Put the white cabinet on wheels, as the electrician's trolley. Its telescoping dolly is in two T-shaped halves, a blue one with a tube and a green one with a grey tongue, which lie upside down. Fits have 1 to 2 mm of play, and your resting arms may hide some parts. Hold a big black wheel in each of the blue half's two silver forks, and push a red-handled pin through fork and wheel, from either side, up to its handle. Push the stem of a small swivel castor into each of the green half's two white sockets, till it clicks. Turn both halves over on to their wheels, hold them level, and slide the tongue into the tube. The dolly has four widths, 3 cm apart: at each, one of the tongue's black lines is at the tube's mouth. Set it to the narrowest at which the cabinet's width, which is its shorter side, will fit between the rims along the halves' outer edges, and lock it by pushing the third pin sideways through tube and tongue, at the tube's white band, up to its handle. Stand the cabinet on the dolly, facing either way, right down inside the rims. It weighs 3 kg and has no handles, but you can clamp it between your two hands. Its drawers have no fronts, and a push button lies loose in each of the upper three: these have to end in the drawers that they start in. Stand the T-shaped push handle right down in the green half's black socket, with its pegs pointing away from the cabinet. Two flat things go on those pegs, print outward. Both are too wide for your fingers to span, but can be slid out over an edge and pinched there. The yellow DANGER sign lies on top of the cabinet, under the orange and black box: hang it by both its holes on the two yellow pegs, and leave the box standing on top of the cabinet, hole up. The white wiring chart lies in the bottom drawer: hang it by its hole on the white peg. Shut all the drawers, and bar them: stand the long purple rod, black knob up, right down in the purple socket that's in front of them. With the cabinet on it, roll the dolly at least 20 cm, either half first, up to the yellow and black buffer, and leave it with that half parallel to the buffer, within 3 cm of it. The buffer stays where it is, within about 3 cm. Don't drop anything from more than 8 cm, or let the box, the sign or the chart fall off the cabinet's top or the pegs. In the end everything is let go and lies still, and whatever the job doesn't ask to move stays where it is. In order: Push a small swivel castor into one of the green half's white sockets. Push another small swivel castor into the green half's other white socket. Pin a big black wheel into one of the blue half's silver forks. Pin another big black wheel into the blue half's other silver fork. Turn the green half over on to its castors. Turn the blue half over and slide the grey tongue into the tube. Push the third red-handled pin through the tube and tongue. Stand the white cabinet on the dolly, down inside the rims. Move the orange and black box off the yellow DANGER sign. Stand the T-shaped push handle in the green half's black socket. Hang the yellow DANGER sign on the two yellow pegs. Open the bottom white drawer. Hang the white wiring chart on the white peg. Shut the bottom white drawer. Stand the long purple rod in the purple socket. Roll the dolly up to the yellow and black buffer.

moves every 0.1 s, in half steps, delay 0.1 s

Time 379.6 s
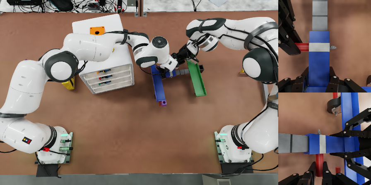C569 R550745389439572467427433490017e613614326 L541748375518598502513499401039e421645336

R505504430488490500490 L485496584506494498490
R505504444488492500490 L487498568506496498490
R502502456490492500490 L492500554504496498490
R502502466490492500490 L494500546
R500502472492494500490 L496500538502498498490
R500502478492494500490 L498500530
R500500484492494500490 L498502524
R500500488494494500490 L500502520
R500500494494496500490 L502502514500500498490
R498500500494496500490 L502502508
R498500502494496500490 L502502506
R498500502494496500490 L502504506
R498500502494496500490 L502504506
R498500502494496500490 L502502506
R498500502494496500490 L502502506
R498500502494496500490 L502502506
R498500502496496500490 L502504506
L502504506
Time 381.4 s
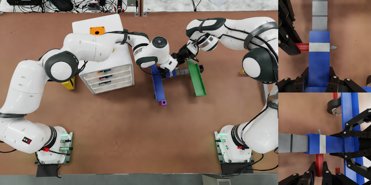C569 R550745389439571466427433490017e613614326 L541748375518598502513500401039e422645336

L502504506
L502504506
L502504506
L502504506
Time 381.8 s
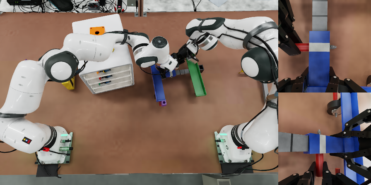C569 R550745389439571464427432490017e613615327 L541748375518598502513500401039e422645336

L502504506
R500500502500502500519 L500502502500500500523
R500500502500502500519 L498500500500500500523
R504482524500500500519 L494470500500500500523
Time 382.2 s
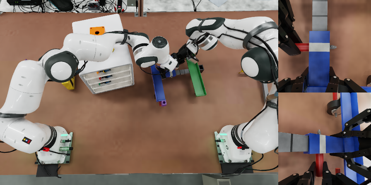C569 R550745389439571464427432490022e613615327 L541748375517598502513500401042e421645336

R510466548502500500510 L490440498500500500517
R517456562512490508500 L484400498
R521450568520478518500 L474370498
R513448558532462530500 L446346506
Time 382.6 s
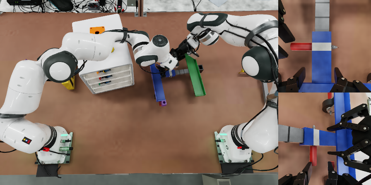C569 R549738395438569463429430488036e614615328 L539743376516599503514501401062e420642335

R508452548540452540500 L422334513
R496456538548448546500 L398332523496504496495
R486462532550446548500 L384338529496506496495
R474464526552448550494 L376346529496506496491
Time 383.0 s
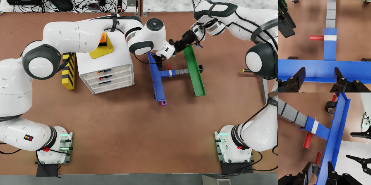C569 R549725401433563461450422461036e618615330 L529720381516599504516501401060e411628333

R468464524554450552494 L374352527496506496495
R464464524556452555491 L376356527498506496491
R460462524555456557500 L378358527500506496495
R458462524555458559495 L378358527500508492492
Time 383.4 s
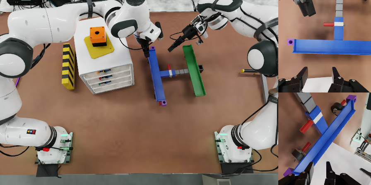C569 R546716403429556457485428432028e621616332 L510699388516599502516500401050e396615328

R456462524555460561500 L378360525498508490500
R456464524557464561495 L374362527498510484492
R454466524557466563500 L372366529498510480495
R454468522559468563495 L370370531498512474491
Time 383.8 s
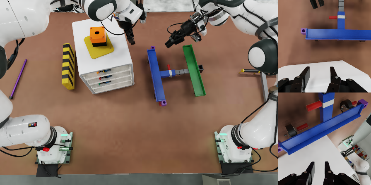C569 R541706404424547455520450415023e622618334 L491680394521598500515496401042e384605319

R452468520559470563500 L368372531498512472495
R452468520561472563500 L364378531500514468491
R452468520561474563500 L364380531500514466495
R452470522561478565500 L362388531500514460490
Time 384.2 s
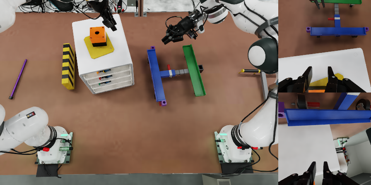C569 R535698405420537453545486412019e624620336 L469662400535593494509490401033e374598308

R452472522561480565500 L362394529500514456494
R452476522563482565494 L358402527500516446488
R452478520563484565494 L356408523501516438493
R450478520563486565492 L358420511499518422485
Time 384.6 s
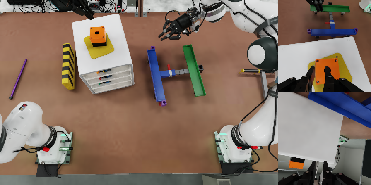C569 R529691406417527452555529421016e624622338 L444650404551585488503485401021e365596300

R450478520563488567500 L362428499497522408491
R450480522565492567500 L376456483497522396484
R450482522565494567500 L388480471497522390492
R450484522565496567500 L408518457499518388491
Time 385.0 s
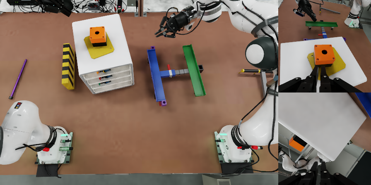C569 R523685406414516451546567442011e624625341 L420648404575563480490481402006e344603300

R450484520563498567500 L424544449501514388500
R450486520563502567494 L449568442503510392500
R450490522563504567494 L463584440503506396500
R450492520565508565492 L482590448505502404500
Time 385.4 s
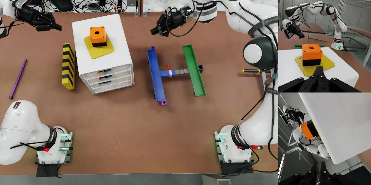C569 R517680406413506451522593471007e624628343 L406665394593521471474484405000e318622300

R450494520565510565500 L494592458505496410500
R450496520563512565495 L508574480505494424500
R450498522563514565500 L518560500507492436500
R450502522563516565500 L520536518508492456500
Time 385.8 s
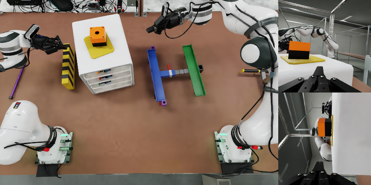C569 R511677406413495451492600504001e623632345 L405686384594483469467491406000e304645302

R450506522563520565500 L518520530510492474500
R450510522563522565500 L508506536512492488500
R450512522561524565500 L502500538514492496500
R448516522561528565500 L500500536514492500500
